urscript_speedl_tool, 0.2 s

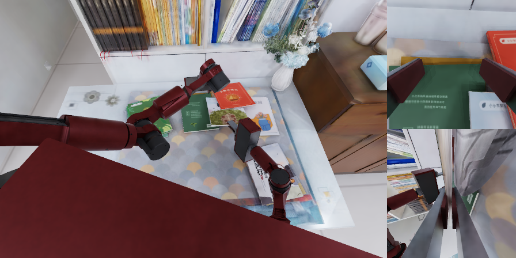R 158 639 431, -38 28 88, 3 96 -29, 4. L 34 682 660, -5 89 45, 99 0 11, 79. Base. Head 19 57. Camera 725, 0 84 54, 100 0 0

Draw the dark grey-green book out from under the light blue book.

speedl(in_tool([0.000, 0.000, 0.000, 0.00, 0.00, 0.00]), a=5) # right
rq_move(255) # right
speedl(in_tool([0.077, -0.013, 0.062, 0.04, -0.01, -0.07]), a=5) # left
rq_move(100) # left
set_base([0.000, 0.000, 0.00])
set_head([0.00, 0.00])
